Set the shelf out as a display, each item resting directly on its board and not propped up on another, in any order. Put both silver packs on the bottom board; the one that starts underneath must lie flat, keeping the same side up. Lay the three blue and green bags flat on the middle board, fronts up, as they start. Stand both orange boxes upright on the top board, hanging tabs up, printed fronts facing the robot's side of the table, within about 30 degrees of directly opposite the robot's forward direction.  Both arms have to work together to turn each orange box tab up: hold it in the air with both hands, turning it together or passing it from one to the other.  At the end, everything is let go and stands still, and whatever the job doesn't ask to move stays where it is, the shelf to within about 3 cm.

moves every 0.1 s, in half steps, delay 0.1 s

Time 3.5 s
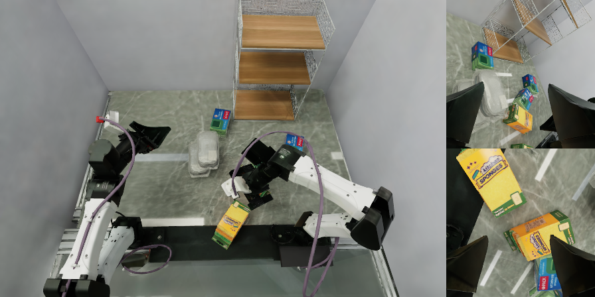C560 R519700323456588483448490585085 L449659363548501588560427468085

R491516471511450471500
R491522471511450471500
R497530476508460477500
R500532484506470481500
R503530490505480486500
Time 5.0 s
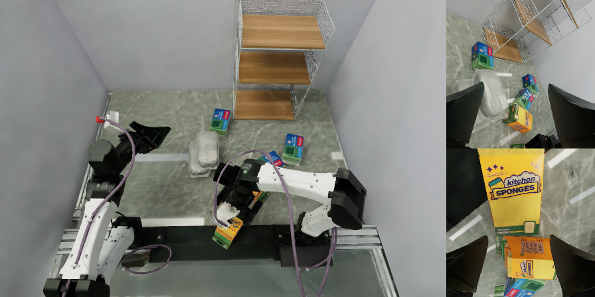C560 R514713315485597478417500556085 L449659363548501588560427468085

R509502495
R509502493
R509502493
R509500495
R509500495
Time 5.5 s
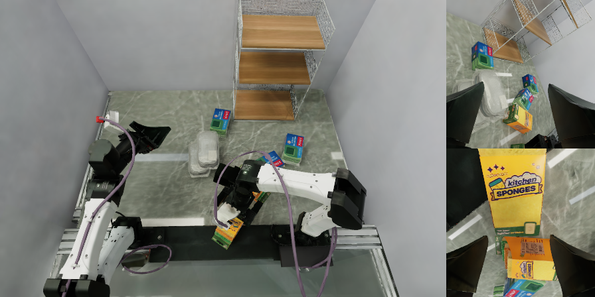C560 R514714315486597479417500556085 L449659363548501588560427468085

R508500497
R508500497
R506498497
R504496498
R502498498
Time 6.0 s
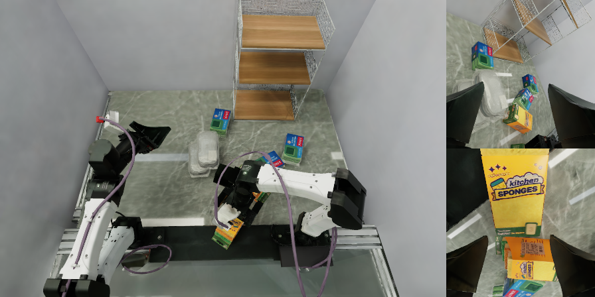C560 R515714315486597479416500555085 L449659363548501588560427468085

hold
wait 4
R494512499
R488526497
R486540495
R480548496
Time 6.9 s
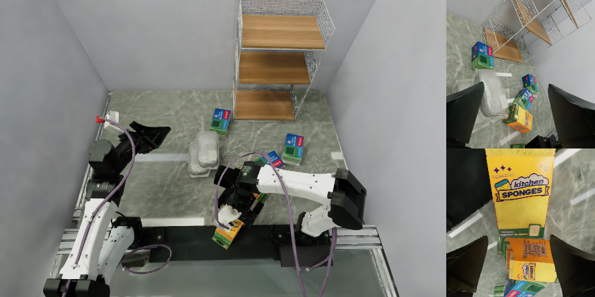C560 R516715314488597478416502554085 L449659363548501588560427468085

R478554498
R476558498500506502500
R478554498500506502500
R478550498500508502500
R478542500502506502500
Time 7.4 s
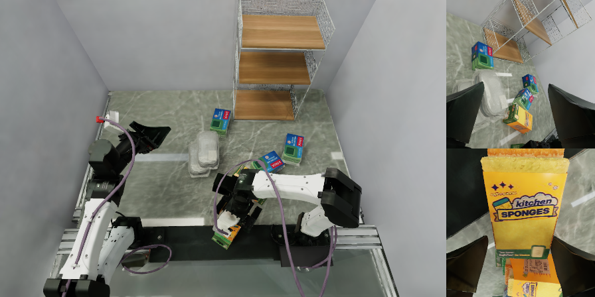C560 R515724312489597477415503553085 L449659363548501588560427468085

R482536500502506502500
R484526502502506502466
R488518503500506502466
R489514505500506502475
R490512503500506502483
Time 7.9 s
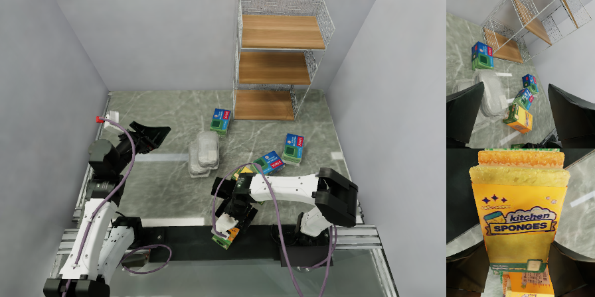C560 R514727311488597478415502553068 L449659363548501588560427468085

R490512503500506502484
R490512503500506502484
R492498503
R496482502
R498468502
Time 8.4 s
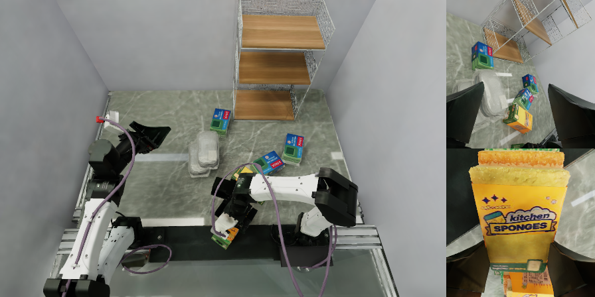C560 R513727312488597478416502554067 L449659363548501588560427468085

R500452500
R500454500
R498456502
R500466500
R500472500
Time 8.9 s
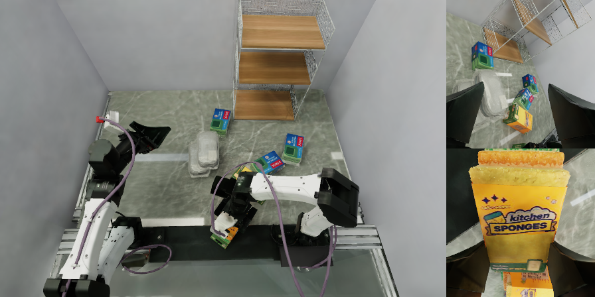C560 R513725312487597478416501555067 L449659363548501588560427468085

R498472502
R498472502
R498474502
R500482500
R502492500
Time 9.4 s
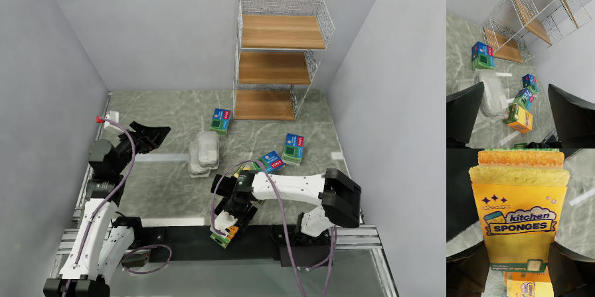C560 R513722312486597479416500555067 L449659363548501588560427468085

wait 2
R498502500
R496502500
R496502500
R496502500
R496502500
R498502500
R498502502
R498502502
R496472502500510500490
R496442502500518502490
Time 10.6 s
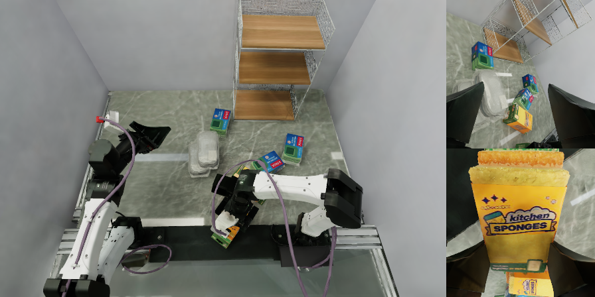C560 R514721311487597478416501555067 L449659363548501588560427468085

R498418502500526502490
R509418511498538500490
R518426520496546498490
R523446535496554496490
R520460544496558496490
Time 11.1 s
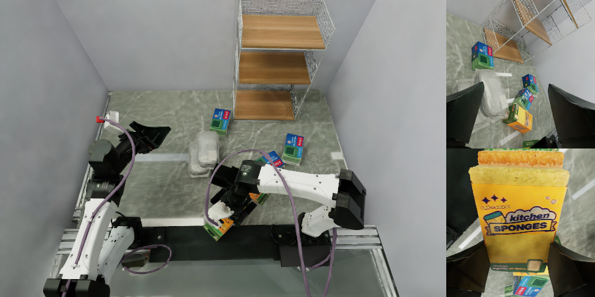C560 R510708314479596482428497569067 L449659363548501588560427468085

R517468546498558496490
R513470550498558498490
R509472551500558498490
R509474553498558498490
R506478555498558498490 L514512499491512493500
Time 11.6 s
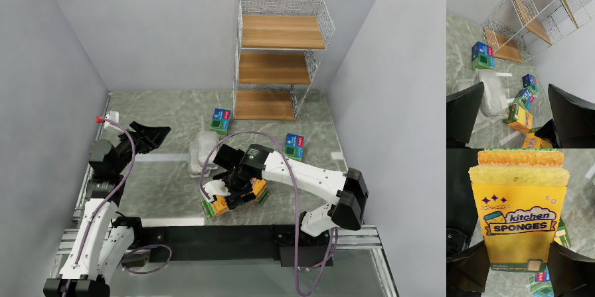C560 R511700324472595489456497590067 L449659363548501588560427468085

R506478555498558498490 L528524501481524486500
R506478557500560498490 L542534500474536481500
R504476555500560498490 L548538501470544477500
R504476557500560498490 L549532497472546475500
R506476557498560498490 L549522491475546473500
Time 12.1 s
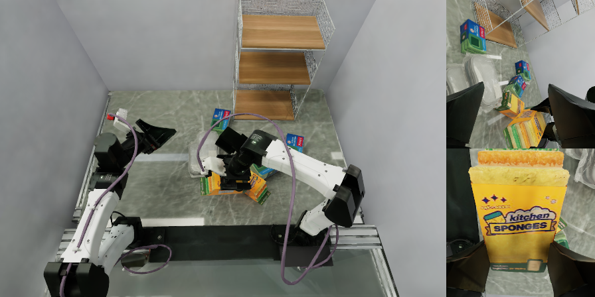C560 R510695334468595499489498599067 L455666365560510579550418473085

R506478559498560498490 L552520487477548473500
R506478557498560498490 L552516485479548472500
R506478557500560498490 L552518485479548472500
R506476557500560498490 L552520485477550471500
R508476557500562498490 L552518483477550471500
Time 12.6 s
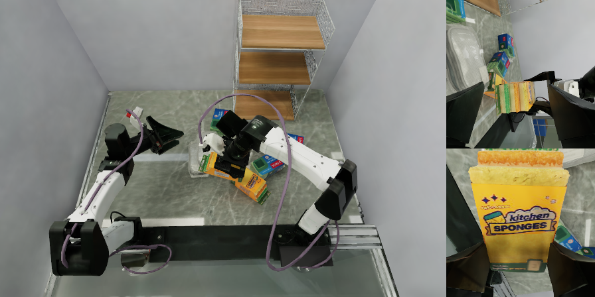C560 R509690344468594509524499597067 L462674366579514560530407481085

R508476559500562498490 L554516482477552471500
R508478557500562498490 L556512482479550474500
R508478559500562498490 L558508482481548474500
R509482549500552498490 L560496488490536481500
R510488537500542498490 L555482494499526486500
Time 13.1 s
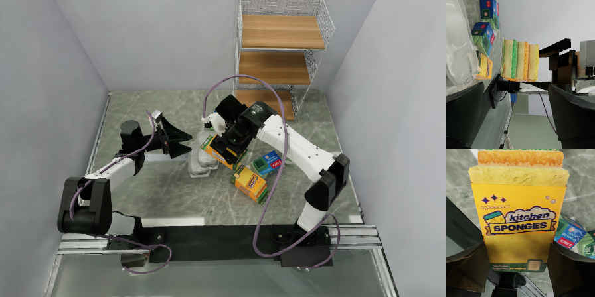C560 R508684354470594519555501583067 L472683366593510536512401497085

R513494526500532496490 L548470501507516491500
R512496519500524496490 L539464508511510493500
R510496521502520496490 L533470511509506495500
R510498521502516496490 L527478513506502497500
R510500519502514496490 L525482515506500497500
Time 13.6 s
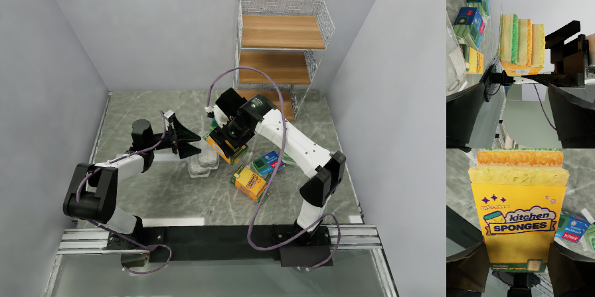C560 R508682358473594522568502574067 L480683364596507526507400497085

R510500519504512496490 L522484516506500497500
R510500519505512494490 L524484517506500497500
R508498519505512494490 L522484516
R508498519505510494490 L517482514506500497500
R508502517504508496490 L511480513506498497500
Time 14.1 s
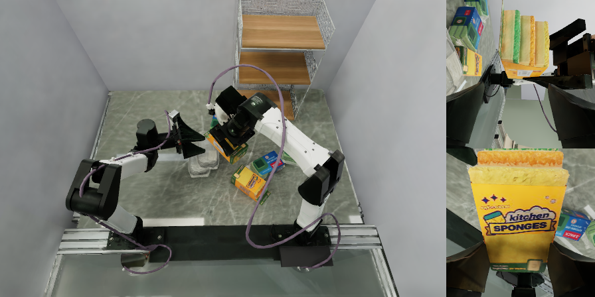C560 R508681359474594523571502570067 L483683365597506525507400498085

R511502513504506496490 L507482513506498499500
R511504513504506496490 L507482513
R509504513505504494490 L507482511
R509504513505504494490 L505486509
R509502511504504496490 L504494504
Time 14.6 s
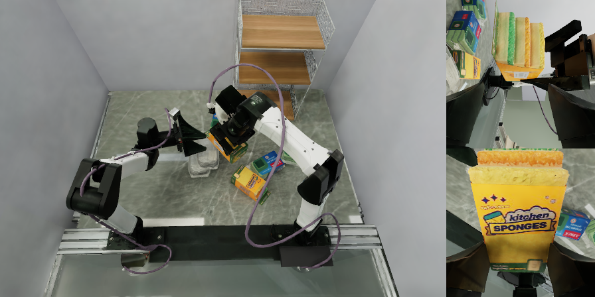C560 R508681360475594524572502569067 L484681366596505526506400495085

R505502509
R503502506
hold
hold
hold
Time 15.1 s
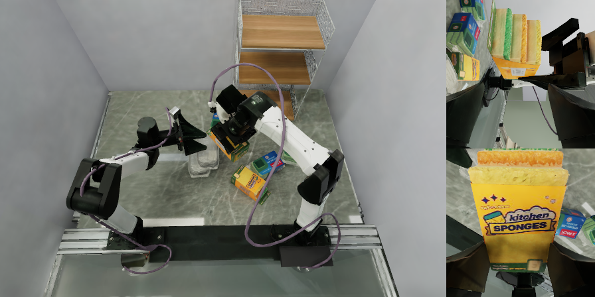C560 R510681361477594526574500568067 L484681367596505526506400495085

hold
hold
hold
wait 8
L519498506
L541498512502502500500
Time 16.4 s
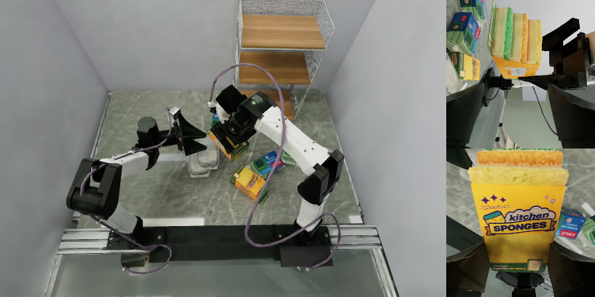C560 R510681361477594526574500568067 L484681367596505526506400495085

L558498518
L564500521502502502500
L562502523
L560500524
L546502521
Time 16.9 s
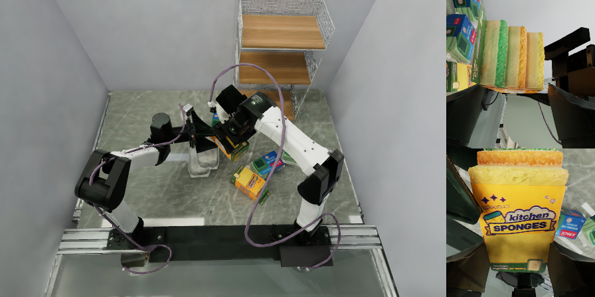C560 R510681361477594526574500568067 L496681369597505522507400494085

L534504518500494500500
L515502514500494500500
L505500511
L499496506502496498464
L500496504502496498464
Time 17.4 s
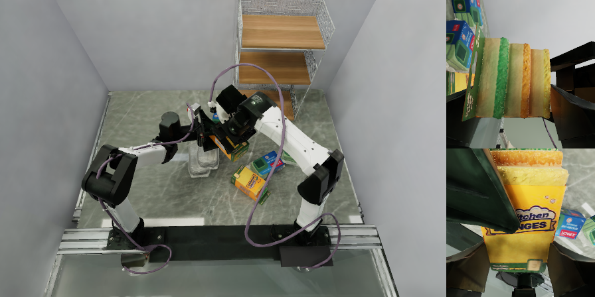C560 R510681361477594526574500568067 L502682371597506523508400494081

L500496502502498498473
L498498502500498500486
L498498502500498500486
L498498502500498500486
R502492504513500509490 L501486506513498509490
R503486510524500519490 L505474513524500519490
R505478515535500528490 L508460517536500526490
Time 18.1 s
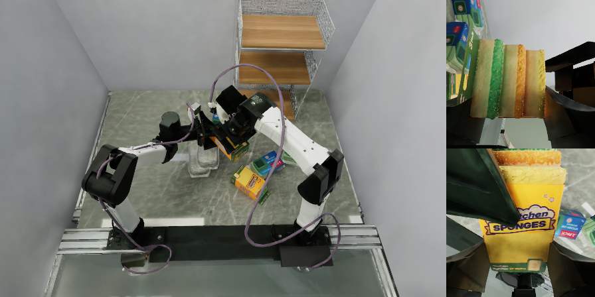C560 R510683361476593527574500567067 L502682372597507524509401493064

R504464517545500533490 L508442517543500529490
R502460522547500535490 L504438517547500531490
R497462526549500535490 L500440518547498533490
R491464531547498535490 L498444518547498533490
R487466531547496535490 L498446518547498533490
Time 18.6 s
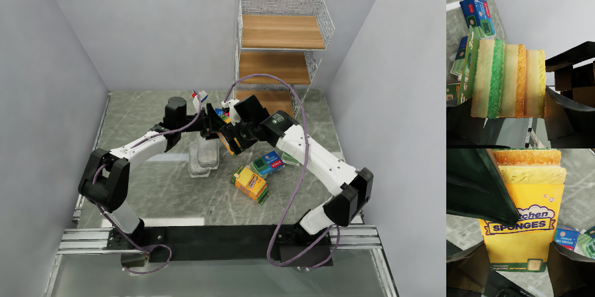C560 R513680364462579549577497564067 L506675374596519523526409469063

R489462533549498535490 L496444516547498533490
R489460533549498535490 L498442516549498533490
R489458533551498535490 L496440518549498533490
R489456533551498533490 L496440518549498533490
R488458535551498533490 L498442520549498531490
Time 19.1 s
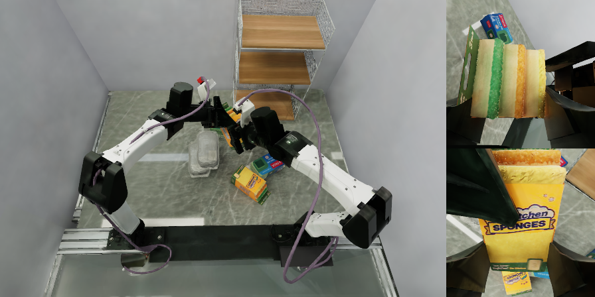C560 R513676369449554567579497562067 L507668377591532528542427446063

R488458535549498533490 L500444520549500531490
R490462535549498531490 L504448521549502531490
R492462535547500531490 L506450521547502531490
R492460533547500531490 L506450519547502531490
R492458533549500531490 L508450517547502531490
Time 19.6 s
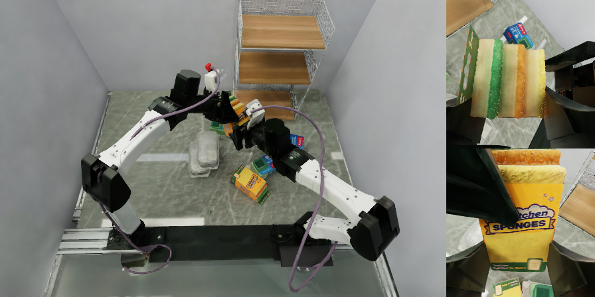C560 R512671375442522578580497560067 L508660380583541537554454429063

R495456532549500531490 L508450517549504531490
R494456534549502531490 L510452517549504531490
R492456533549502531490 L508452517549504531490
R492454533551502531490 L510452515549506531490
R496464522538500524490 L509464509536504524490
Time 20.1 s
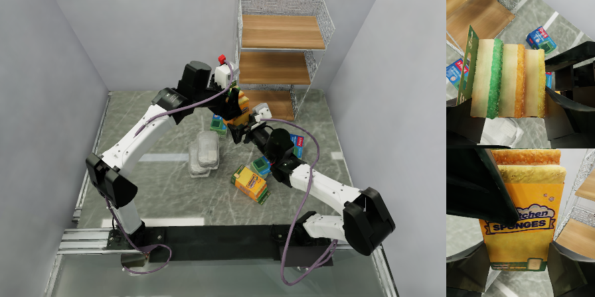C560 R511666381442489581581497558067 L510653384575546548559486420063

R499474510525500515490 L508476503523504514490
R500484498514498505490 L506486497510504505490
R500488496508498501490 L504490496506504501490
R498492496506498501490 L504492496
R498492498506498501490 L504494496
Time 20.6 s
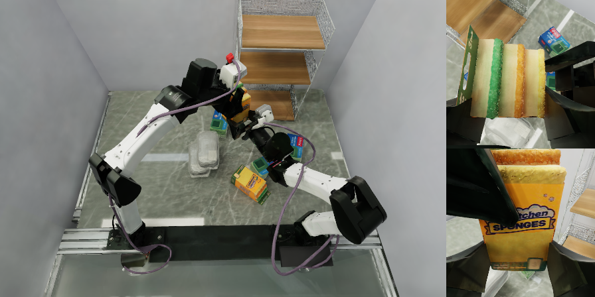C560 R511663383444476579582498557067 L511650385572546552559500419063

R498492498506498501490 L504494496
R498492498 L502494498
R498492496 L502494498
R498492496 L502494496
R496494496 L502496498
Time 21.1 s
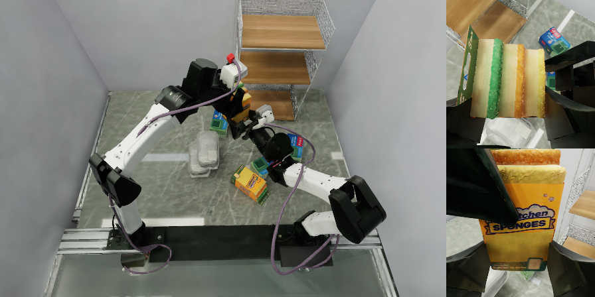C560 R511663384444475579582497557067 L511650385572546552559501419063

R496494496 L500496498
R496496496
R496496496 L500496498
R496496496
R496496498
R498496498
R498496498
R498496498
R498498498
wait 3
L500500498498502500522
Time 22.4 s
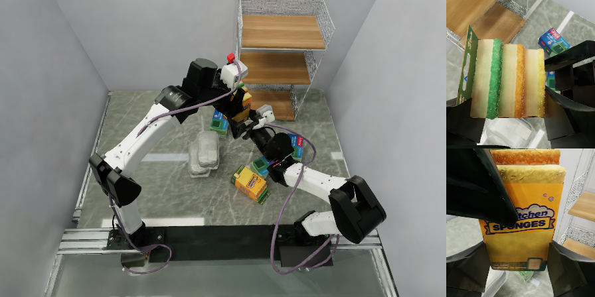C560 R511662384444474579582496557067 L511649385572545552558501419063

L500500498498502500522
L500502496498500500518
R507502507498508500490 L498504500
R511502509498510502490 L496506502496494502500
R509502507498510502490 L494506503496494502500
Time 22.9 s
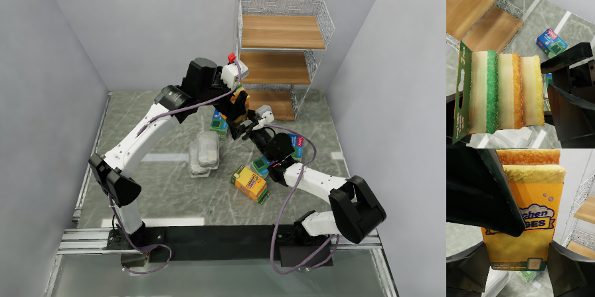C560 R510662382440474576579495561067 L512649384574544550555502417084

R509502507498508502490 L496504504498494500500
R508502505498506500490 L475490489
R506502505 L452476475
R504502502 L432466459
L442468462
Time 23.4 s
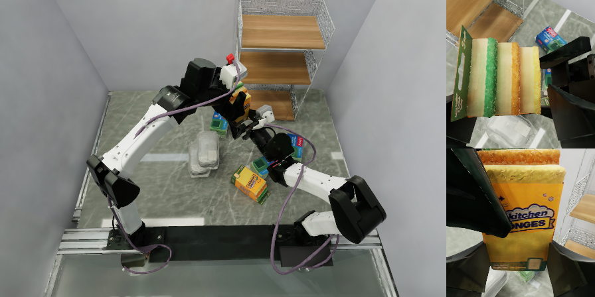C560 R511662383443474578581496558067 L510648382574545550556502417084

R521484512498506500490 L431480465496494496500
R542468524498512500490 L429504470491494493500
R561450536498518500490 L421526468483492490500
R549452533500514502490 L444518478487496491500
R547448533500514502490 L446512476488494483500
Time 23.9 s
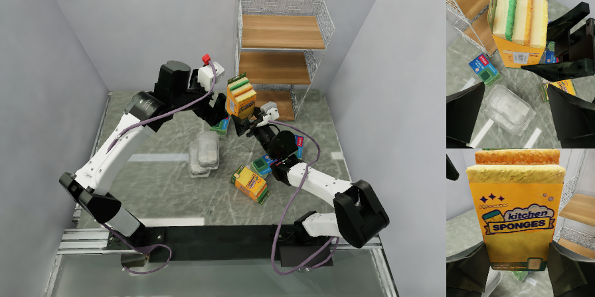C560 R516658386448474581585496553067 L495643375572544554560498420084

R547454533498512500490 L444514478488494477500
R556448540496516500490 L428532476483490474500
R549452533498512502490 L445518484488492479500
R543450529498510502490 L452506483491492475500
R545454531496510502490 L452510483491494473500
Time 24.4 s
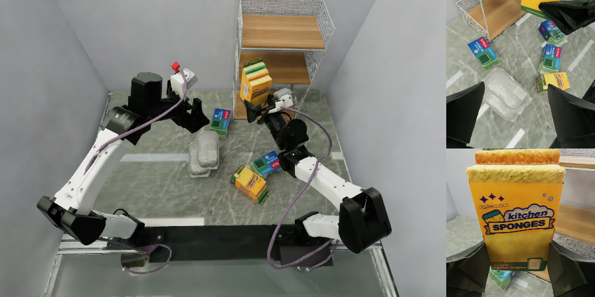C560 R527649392457473586590496544067 L481646370572541557566486426084

R556446538496514500490 L432528481485490470500
R543454529498510502490 L445520486488492477500
R541454526498508502490 L452514481491496475500
R543458529496508502490 L452514479491496473500
R556446538496512502490 L434530477485494470500
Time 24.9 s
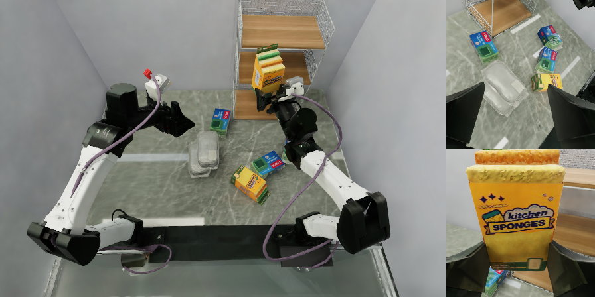C560 R536642397466473590594496535067 L468648367572534561570472434084

R543454531498510502490 L447524484486494476500
R539462532496508502490 L454518481489498475500
R540474538492508501490 L452520479489500473500
R553466548490512501490 L434534473483496470500
R544472541492510501490 L448526478486498476500
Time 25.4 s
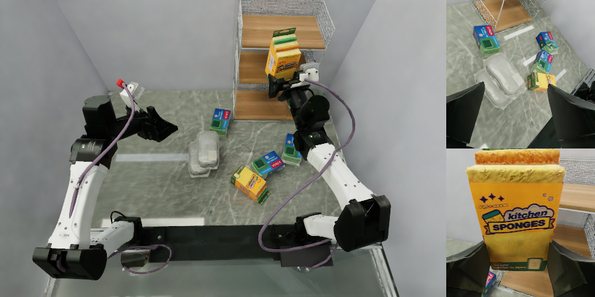C560 R547631402475471592597496525067 L454651364569528566571458443084

R540470538494508503490 L456522475487502474500
R542472539492508503490 L455526471487502472500
R555464548492512503490 L435536469481498470500
R544472539494510503490 L448532475485498474500
R540476540494508503490 L455530471485502474500
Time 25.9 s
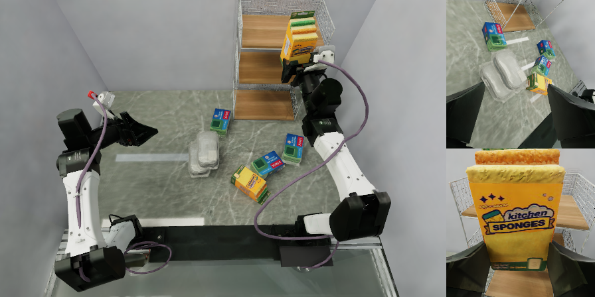C560 R557622408485471594599496515067 L439654361565523572570445454084

R540480544492508503490 L455536467483504470500
R551472556492512503490 L437540463479500468500
R541480547493510505490 L451540471483502472500
R530490559493506505490 L485530474488510479500
R520500575493504505490 L512512481495514485500
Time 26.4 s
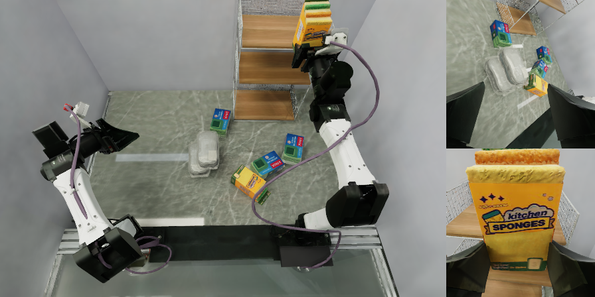C560 R565615415492471595600496508067 L426658357562521576566433465084

R520500582494504503490 L518500484501512490500
R515512592494504503490 L515496488503510492500
R508516593494502503490 L513496489503510492500
R505510591 L509500493501508494500
R504510573 L506502497499504494500
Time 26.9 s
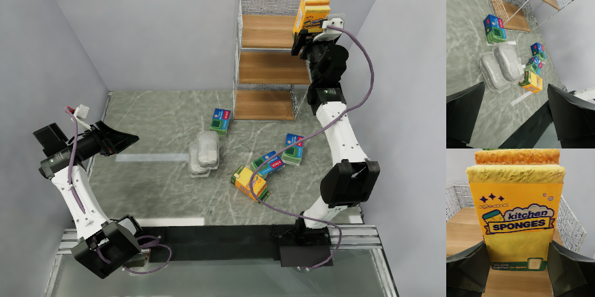C560 R566615430494473596600496505067 L427659355566519573562431462084

R506514559
R505512549 L500504502
R505508547 L498504502
R505510545 L498506504
R506514541 L498506504
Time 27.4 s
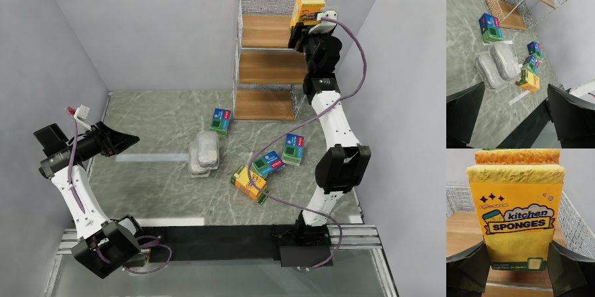C560 R566617440494474596600496505067 L428658355567517572560430461084

R507514531 L498506504
R506516523 L498504502
R506516517 L498504502
R507516515
R506522517
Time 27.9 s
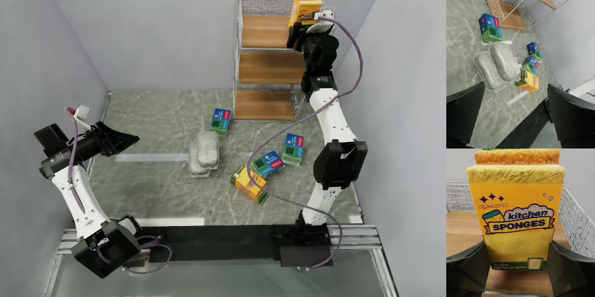C560 R566619443494475597600496505067 L428659355567517572559429462084

R506524517500500504519
R506524517500500504519
R507522515500500504517
R506524517
R506528517
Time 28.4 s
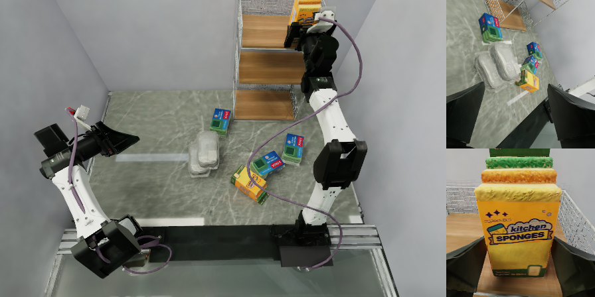C560 R566619443494472596600496505084 L428659355567517572559429462084

R506528517496498504500
R504528517494498503500
R505526515494498503500
R499518508
R496506502
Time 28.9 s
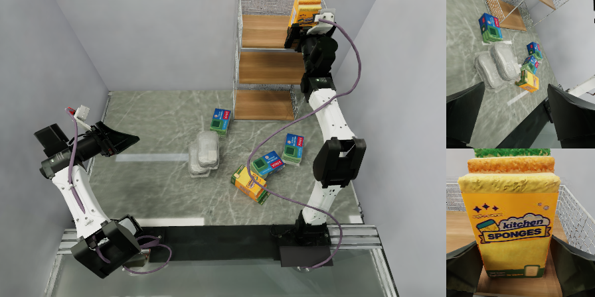C560 R567622445495474596600498504084 L428659355567517572559429462084

R496498498
R496496498
R498496498
R498496496
R498496496
R498496496
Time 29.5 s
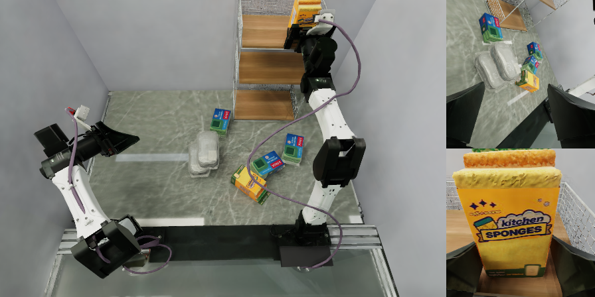C560 R567623445495474596600499505084 L428659355567517572559429462084

R500498498
R500496498
R500496496
R500494496
R500494496
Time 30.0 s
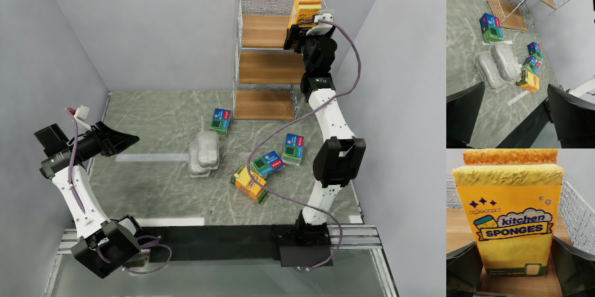C560 R567623445495475597600499505084 L428659355567517572559429462084

R500494496
R502492466
R503492436
R505490410
R505474416508500501500
R505472418510500499500
R504482420510500499500
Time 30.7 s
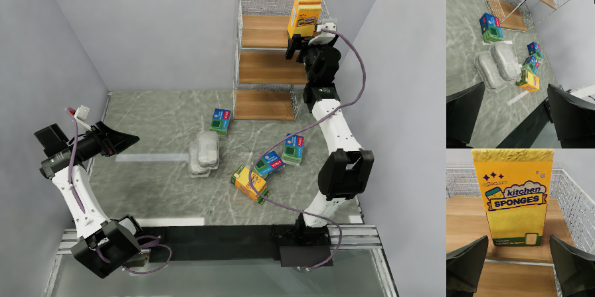C560 R567624434494478597600498505084 L428659355567517572559429462084

R505500412
R503492432506500499500
R498498441505488490500
R493514451500478482500
R489552455491468471500
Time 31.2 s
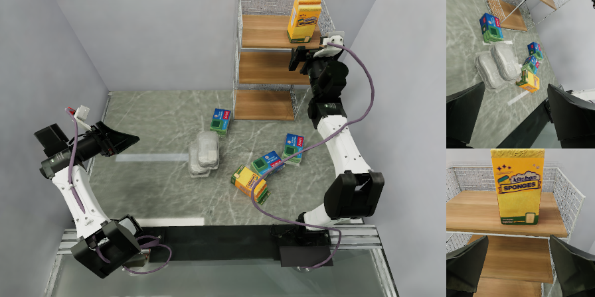C560 R568625420492477597600497508084 L428659355567517572559429462084

R480566458486462464500
R472570457484456460500
R468576456482454458500
R467580454480452458500
R467584454480452458500
